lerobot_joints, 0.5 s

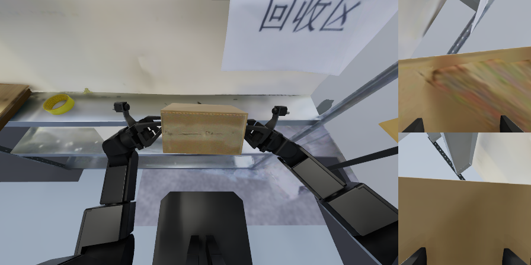R joints -4 35 29 -96 -88 51 19, 426 -94 120, 25 91 33, 79 1 -61, 51. L joints -3 -7 7 99 102 -47 -72, 429 122 131, 27 -91 31, -80 -3 60, 50. Torso joints 60. Base. Camera 219 24 436, 50 0 -87, 0 -100 0
{"right_j1.pos": -3.6, "right_j2.pos": 35.1, "right_j3.pos": 29.1, "right_j4.pos": -96.3, "right_j5.pos": -87.6, "right_j6.pos": 51.2, "right_j7.pos": 19.4, "right_grip.pos": 51, "left_j1.pos": -3.0, "left_j2.pos": -7.4, "left_j3.pos": 6.8, "left_j4.pos": 98.7, "left_j5.pos": 101.7, "left_j6.pos": -46.6, "left_j7.pos": -72.2, "left_grip.pos": 50, "t1.pos": 60.0, "forward.pos": 0.0, "left.pos": 0.0, "turn_left.pos": 0.0}

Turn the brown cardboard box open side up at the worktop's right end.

{"right_j1.pos": -7.7, "right_j2.pos": 39.1, "right_j3.pos": 24.0, "right_j4.pos": -90.4, "right_j5.pos": -78.1, "right_j6.pos": 67.2, "right_j7.pos": 21.0, "right_grip.pos": 50, "left_j1.pos": 2.0, "left_j2.pos": -9.8, "left_j3.pos": -0.2, "left_j4.pos": 96.1, "left_j5.pos": 91.9, "left_j6.pos": -62.4, "left_j7.pos": -69.6, "left_grip.pos": 49, "t1.pos": 60.0, "forward.pos": 0.0, "left.pos": 0.0, "turn_left.pos": 0.0}
